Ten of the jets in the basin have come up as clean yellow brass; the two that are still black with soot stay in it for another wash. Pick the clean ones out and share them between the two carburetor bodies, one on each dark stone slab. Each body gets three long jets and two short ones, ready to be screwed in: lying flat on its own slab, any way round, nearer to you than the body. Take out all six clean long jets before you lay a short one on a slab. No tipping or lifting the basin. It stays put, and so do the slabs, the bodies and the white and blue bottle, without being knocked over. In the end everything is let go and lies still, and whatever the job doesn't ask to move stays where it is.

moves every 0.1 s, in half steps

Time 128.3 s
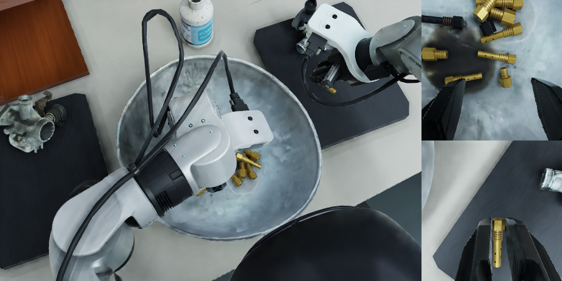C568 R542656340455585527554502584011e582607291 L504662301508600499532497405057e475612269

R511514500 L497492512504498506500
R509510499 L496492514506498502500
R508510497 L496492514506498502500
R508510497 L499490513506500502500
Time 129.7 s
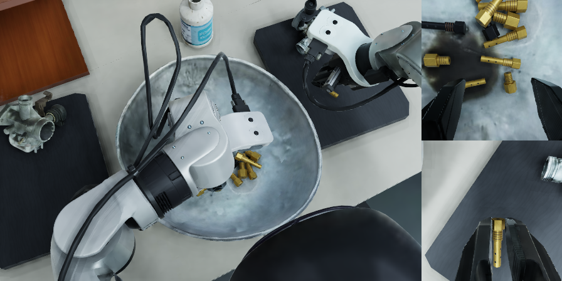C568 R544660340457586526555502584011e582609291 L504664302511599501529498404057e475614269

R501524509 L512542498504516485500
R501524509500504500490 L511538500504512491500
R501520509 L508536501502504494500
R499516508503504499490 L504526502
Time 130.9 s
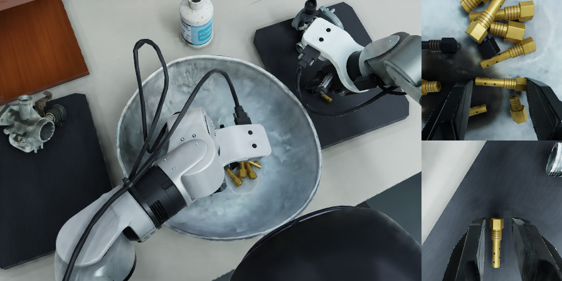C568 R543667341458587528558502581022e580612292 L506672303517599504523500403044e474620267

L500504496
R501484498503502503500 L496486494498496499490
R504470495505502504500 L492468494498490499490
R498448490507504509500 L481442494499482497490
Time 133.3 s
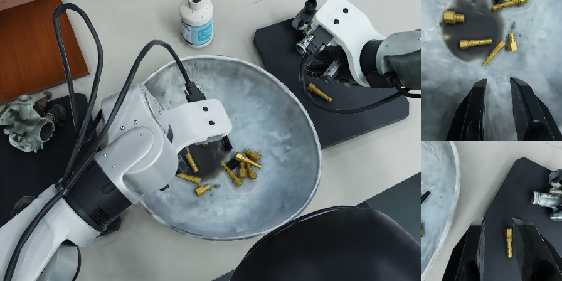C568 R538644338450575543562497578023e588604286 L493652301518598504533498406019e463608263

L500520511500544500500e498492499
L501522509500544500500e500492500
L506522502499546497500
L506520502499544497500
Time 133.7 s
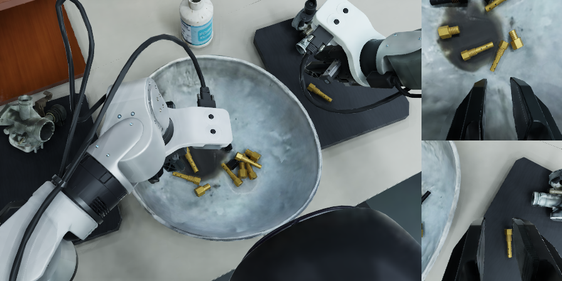C568 R538644338450575543562497578023e588604286 L493656302519598500506499400019e463607263

L506518501499544497500
L502516501500530500500
L498516499500528500500
L501516498501532498500e505494504
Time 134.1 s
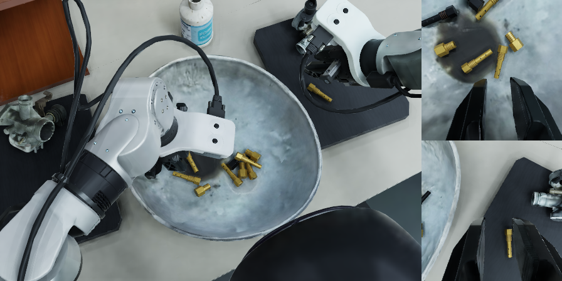C568 R538644338450575543562497578023e588604286 L494658303519598497485500401019e464608264

L501514498500526500500e505490504
L503512497499524497500
L503512497499522497500
L503506499499516497500
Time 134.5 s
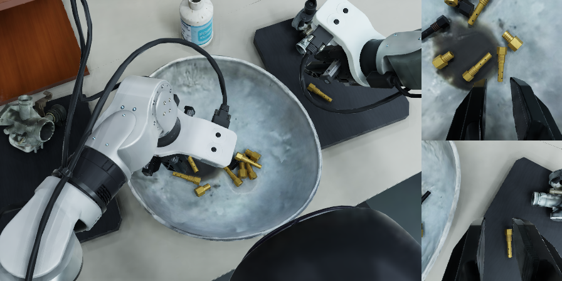C568 R538644338450575543562497578023e588604286 L495660303520598495470501405019e465607264

L499506497498508499500
L497504497
L497504497
L497504497
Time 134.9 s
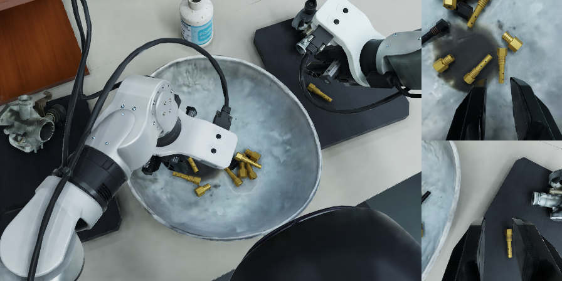C568 R538644338450575543562497578023e588604286 L495660303520598494468501405019e465608264

L497504497
hold
hold
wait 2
L502514496
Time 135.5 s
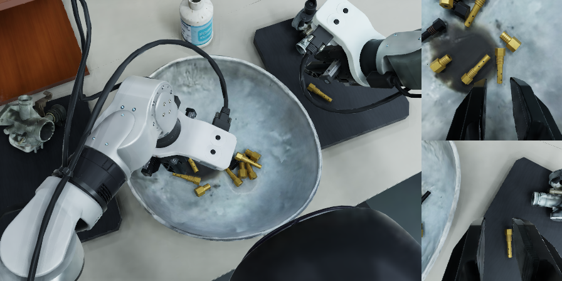C568 R538644338450575543562497578023e588604286 L494661302520598493468500405019e465608264

L503530493
L504540491499498502500
L508542492
L509538495
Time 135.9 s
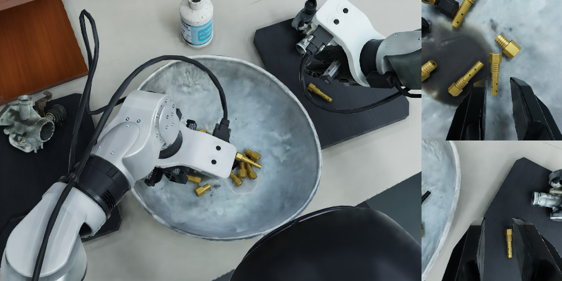C568 R538644338450575543562497578023e588604286 L495668300519598492469498405019e465611264

L508534497
L504524500
L504516502
L501508503
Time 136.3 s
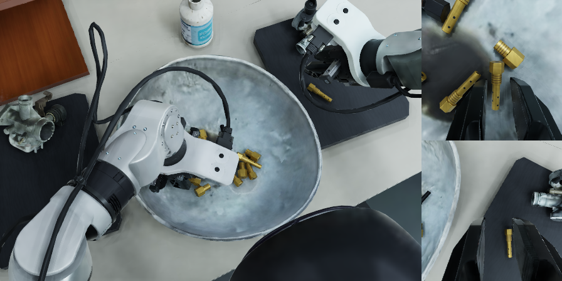C568 R538644338450575543562497578023e588604286 L496672300519598492469498405019e466614264

L503504503
L502502501500502500482
L502502501500500500482
L501502498498502499493
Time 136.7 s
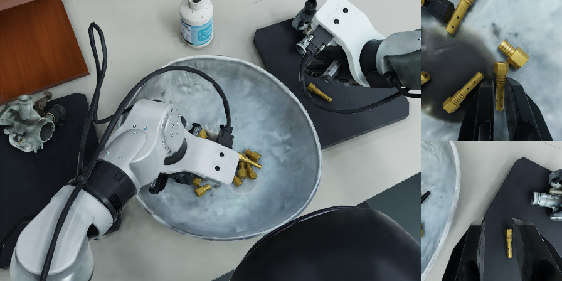C568 R538644338450575543562497578023e588604286 L496672301519598493469499405008e466614264

L501502498498500499493
L501502498500500500493
L502482501499494502493
L500464504497490503493
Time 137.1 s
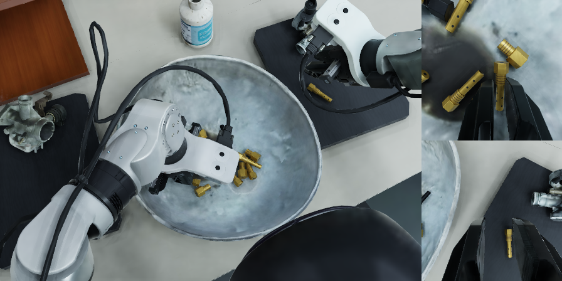C568 R538644338450575543562497578023e588604286 L495671301518598492471498404008e466613264

L494438508497482503493
L493422510498474499493
L486416507500468500493
L483418504500466500493e487438490
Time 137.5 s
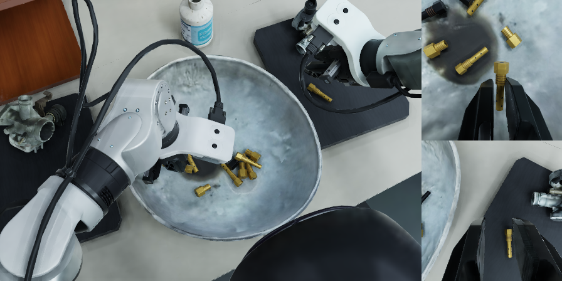C568 R538644338450575543562497578023e588604286 L492658302516598494486497401008e464606264

L482428501501468498493e488442488
L482442497499472497493
L489470495499482497493
L498484499501492498493
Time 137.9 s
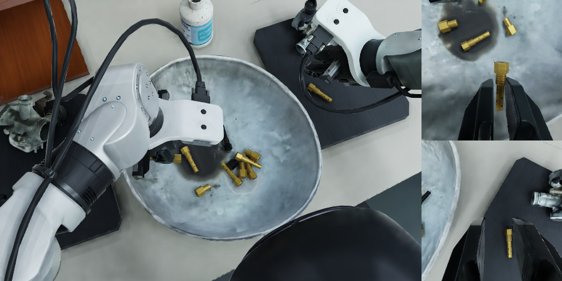C568 R538644338450575543562497578023e588604286 L489650302517598496501496400008e463599262

L502492501
L503492503
L502490505
L502490505
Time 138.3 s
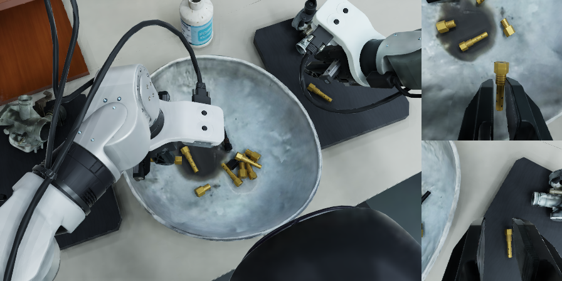C568 R538644338450575543562497578023e588604286 L490650301517598496501496400008e463599262

L500492504
L501496503
hold
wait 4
R494490489498494499500 L484480502501488498493
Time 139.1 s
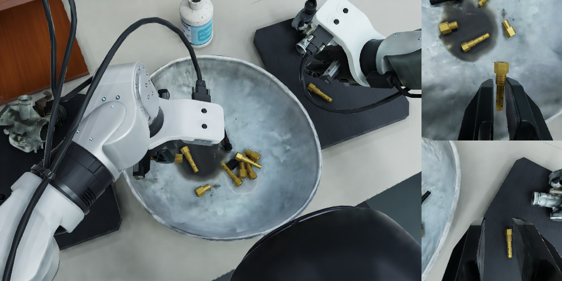C568 R538644338450575543562497578023e588604286 L490649302518598497502497400008e462598262

R487478479497490497500 L465462505502478494493
R479476463496484494500 L447454501503466493493
R472480453493482491500 L441458496504462491493
R465492444491478490500 L435474489503458493493
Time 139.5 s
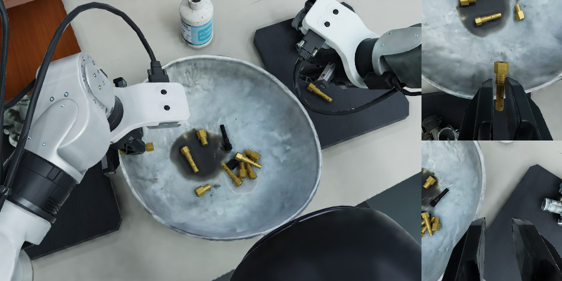C568 R534639332448577537554496584023e586602287 L479641302521598505523500403008e457595256

R463502445490478487500 L435488485503458493493
R464520443488478486500 L437504479504458495493
R465528446489478484500 L439512474503458497493e471496455
R470542448487480484500 L446518468503458499493e476498455
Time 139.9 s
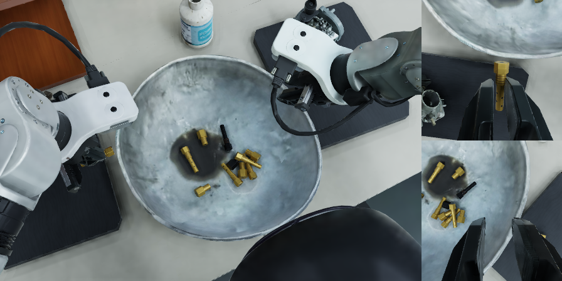C568 R526641323450582526541496591023e582603291 L467640299521597515548503413008e452594248

R471548451487480484500 L452524464500458500493
R474556454488480482500 L459532465501458503493
R473558456488480482500 L462536466500458504493
R479554463490484483500 L469548476499462506493
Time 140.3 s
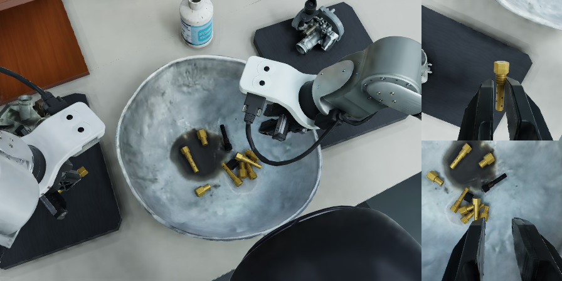C568 R520650315455588514529500596023e577606294 L459645293515597521570505429008e448596241

R487546470493488486500 L476552485498468506493
R492536479497492488500 L480550491498474506493
R495526487497494492500e489494504 L486534496498484504493
R498520488497496492500e492490503 L493528501498490504493
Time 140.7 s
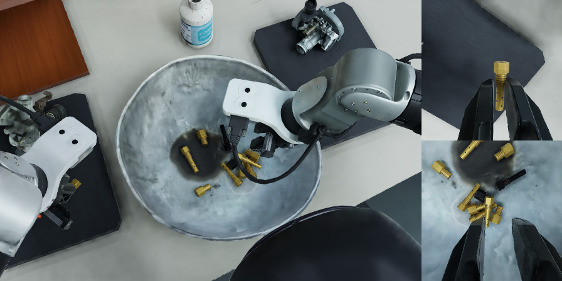C568 R518655312460591510523499597023e573608296 L455652292509597522579507439008e447599240

R499516491495498496500 L495526507499492502493
R497518486495498496500 L493528506497492501493
R496514489 L494524504497494501493
R496512489496496498500 L494522504499494502493
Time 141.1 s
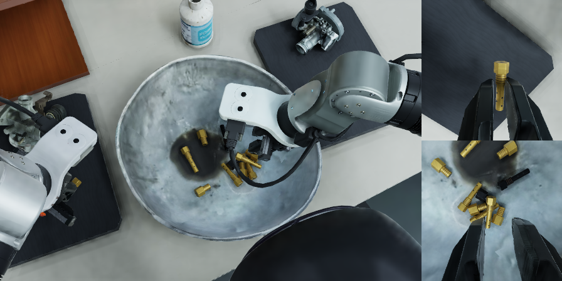C568 R517656311461592510522499597023e572608296 L454656293507597522582507443008e448601242

R498512488494496498500 L495522502
R498512490495496496500 L497522503497496501493
R501512494 L497520503
R502510496 L497516501
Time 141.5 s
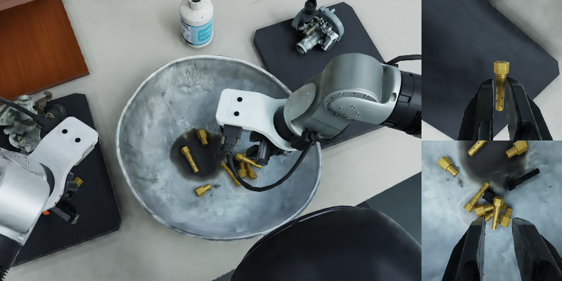C568 R517657309461592506521502598023e571608297 L454658294507597522583507444008e448603243

R501506498 L496512498
R501506498 L499510497
R503506499e500492500 L499508497
R503506499e500492500 L499508497
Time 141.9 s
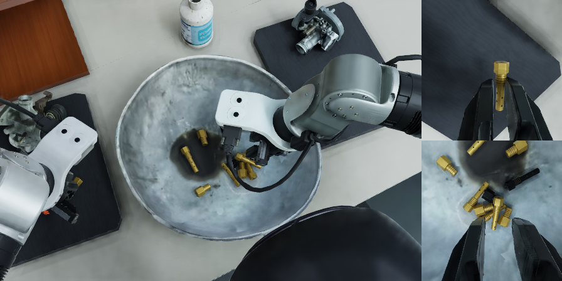C568 R517658309462592507520501598023e571608297 L454659294507597522583507445008e448603243

R501504498 L497508497
R502502496 L497506497
L498504499
hold
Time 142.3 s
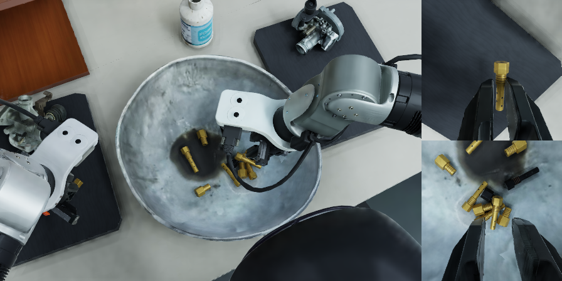C568 R517658309462592507520501598023e571607297 L454660294506597521583507444008e448603243

hold
hold
hold
hold
R495516502500502500500 L497506501500496500493
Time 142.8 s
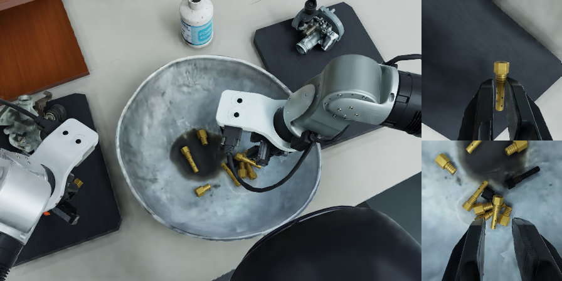C568 R517658309462592507521501598023e571608297 L454660294506598521583507444008e448604244

R489530504500506500500 L497512503
R487542505500506500500 L497518507500496500493
R489546506501506498500 L499518513500496500493
R490540509 L497518512
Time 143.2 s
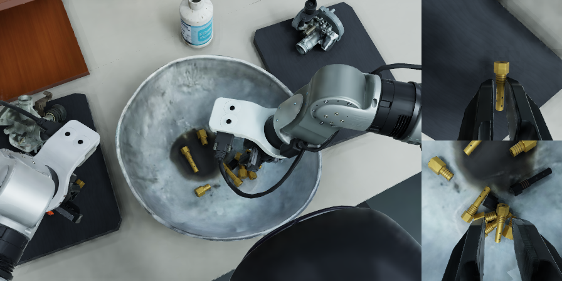C568 R515665309462592506524503597023e569611297 L454664295506598520584506446008e449606245

R490536509 L493516510502496501493
R494526508 L494514508
R496518505 L496514509500496500493
R499510502 L496510509
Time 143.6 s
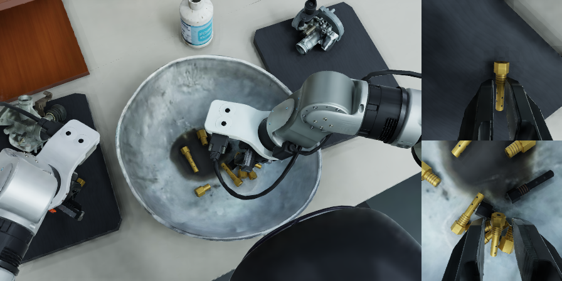C568 R514668310463592508525502597023e567613297 L453666296505598520585506448008e449607246

R500506500 L497510507
R500504500 L497508503
R501504498 L498508504
R501504498503500499478 L498504504501500503518
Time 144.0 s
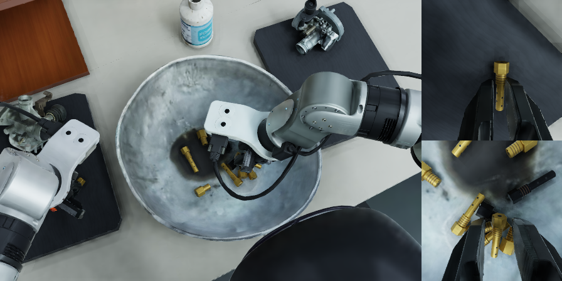C568 R514669310463593508525502597017e567614297 L453668297505598520586506449010e450608247

R500504500502500501478 L499502502501500503518
R500502500500500500490 L500500500500500500513
R500502500500500500490
R502502501500500500490
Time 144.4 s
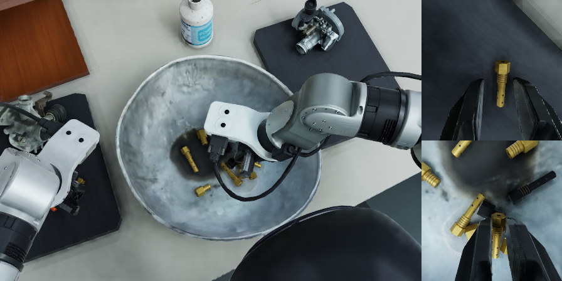C568 R513669310463592508525501597012e567614297 L452668297504598521586507449025e450608247

hold
hold
R506480501 L502482501507498499500
R512460503500498500490 L504464500514494497500
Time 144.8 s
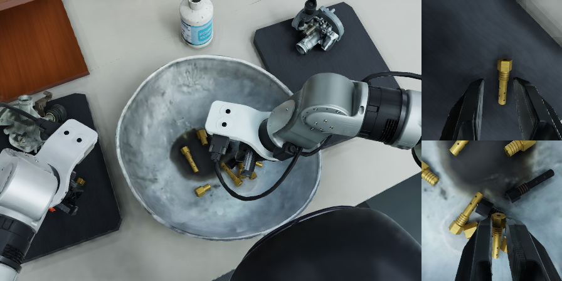C568 R515668311464593509525500597012e568613297 L451667297503597523586509450025e449608246

R519426511501496503490 L517438501527490494500
R521404518504494506490 L527422503533488488500
R526404520504496506490 L540412508539488486500
R526412520505496504490 L548410516540490487500
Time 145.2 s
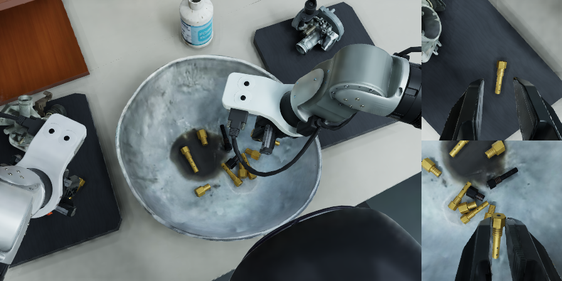C568 R519653315462592511523499597012e572605296 L454654298504591542590514460025e446605238

R514444513 L546434515531494489500
R505472509 L532456512521496492500
R497490501 L521474507514498493500
R497490503 L515480504511498496500
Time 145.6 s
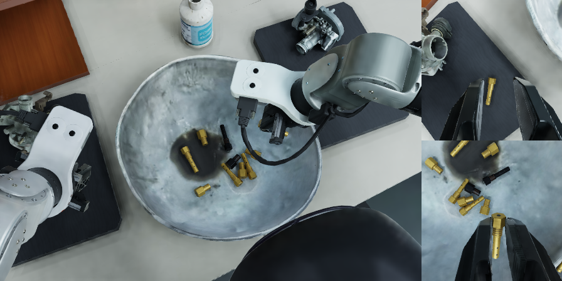C568 R521649315462592511522498597012e574601295 L459647300506584553592516464025e446605235

R497490503 L515482506509498495500
R497490503 L515484506509498495500
R497494503 L515486506509498495500
R499496502e502486496 L513488506506498496500
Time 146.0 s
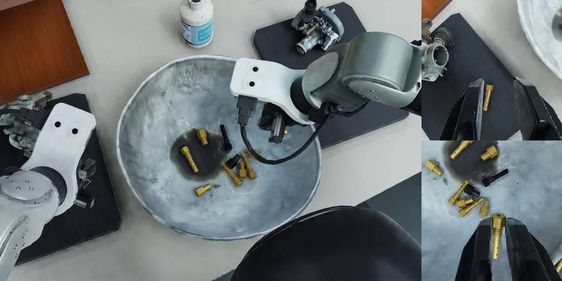C568 R521648316461591512522497597012e574601295 L461644301507582557593516466025e446605235

Re502486496 L508492501
R499502497 L504496500
R501506494 L504496500
R502504496
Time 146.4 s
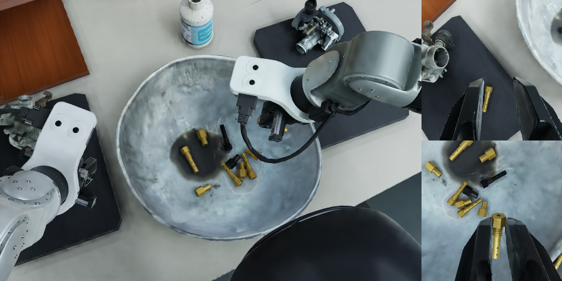C568 R520648316461591512522496597012e574599295 L461644301507581558593516467025e446605235

R501502498
hold
hold
hold
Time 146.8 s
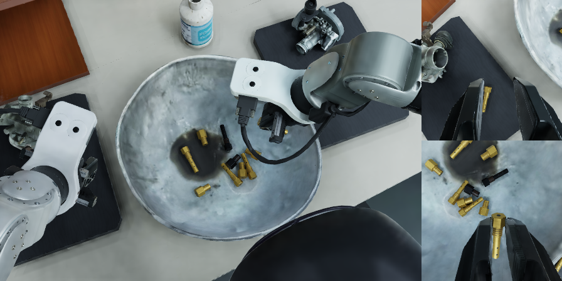C568 R521648316461591512522497597012e574600295 L462644301507581558593515467025e446605235

hold
hold
hold
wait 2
R510480513502504501490 L519488521509496495500
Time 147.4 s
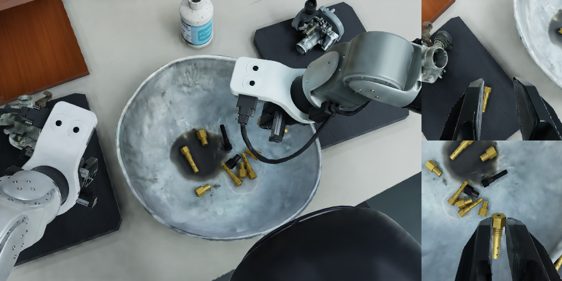C568 R521647316460591512522497597012e574599295 L462643301507581559593516467025e446606235

R520458524506506501490 L537476540517492492500
R521464522507506499490 L536478537515494491500
R531472529510508498490 L540486539514492493500
R541476537511510496490 L548496545514490493500
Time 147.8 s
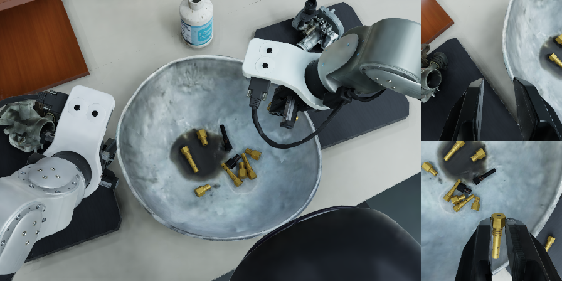C568 R525641320460590516526494596012e576596293 L470641308508575566595515472025e447608240

R551468548515512496490 L563500551517490490500
R534482532511506496490 L538500534511490494500
R540502534509506495490 L539514526509486495500e521542531
R546514539509506495490 L546530524507482494500e531556535
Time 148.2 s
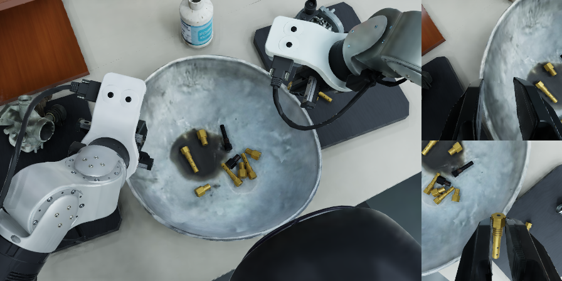C568 R531638326462590523531489595012e579594291 L479643315506570571597513479025e451614247

R561520550511508494490 L563534531509480489500
R542516533509506495490 L534514523509484495500
R540524533507504494490 L534526512504480495500
R547536533505502493490 L540542504502474496500
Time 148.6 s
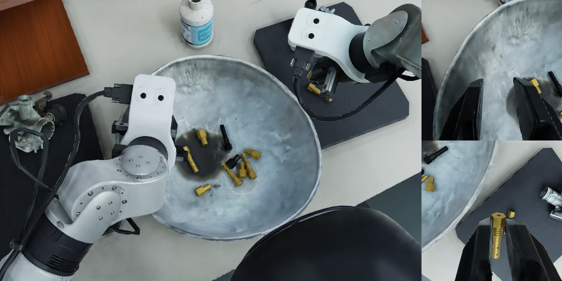C568 R539642331465590527534485593012e582595289 L487648318501567574599508491025e457623252

R557542540508504492490 L554548501501474492500
R551546537506500492490 L537542490501472494500e550564504
R545546532504500491490 L526536481500474496500e544560493
R540542528503500493490 L518526477499478497500
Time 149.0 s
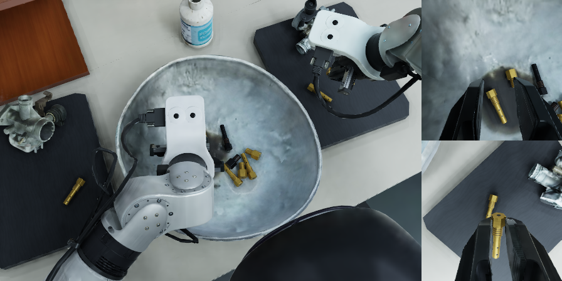C568 R548650337469590530535482592012e584598288 L495657315494570571600503506025e465634253

R532536522502498494490 L512514483503480499500
R520522515 L513508490503490499500
R515520511501498494490 L506508485502494501500
R512522507499498493490 L502508481500496500500
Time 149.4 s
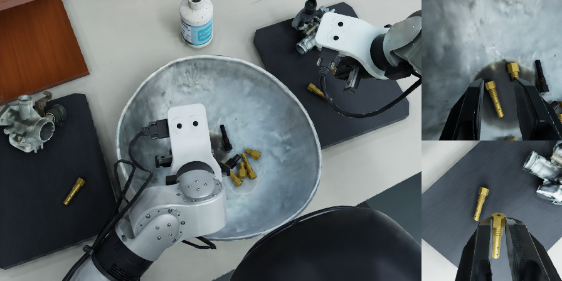C568 R550653340469591530534481592011e584599289 L495659313488570571599502515025e468638251

R513524506498498495490 L503508477501496498500
R513522506498500495490 L503506482
R513520506 L504504485501498498500
R511518505 L503506484
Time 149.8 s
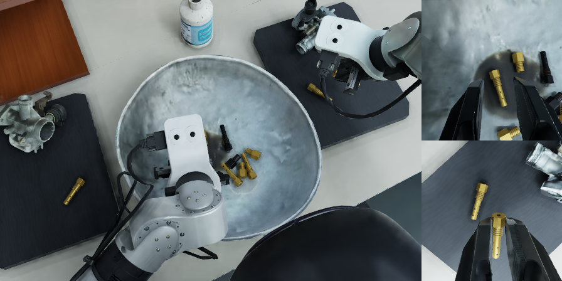C568 R552656340470591528533482593011e583601290 L494661310486570570598501519025e468640249

R513518506498498495490 L503506482500498500500
R511516505498498495490 L504506485500498500500
R509512504 L507502490
R508510501 L509500495
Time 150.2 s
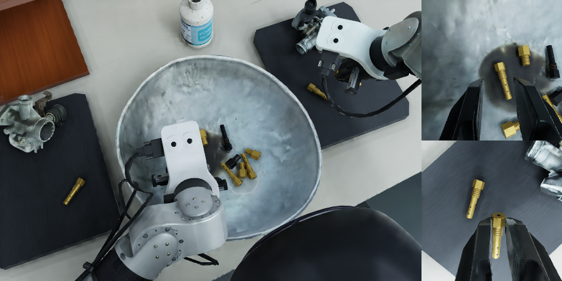C568 R552658341471592528533482593011e583602290 L493661308485571569598501521025e467641247

R506508501 L511500496
R505508498 L511500496
R505506498 L511500496
R505506498 L512502497
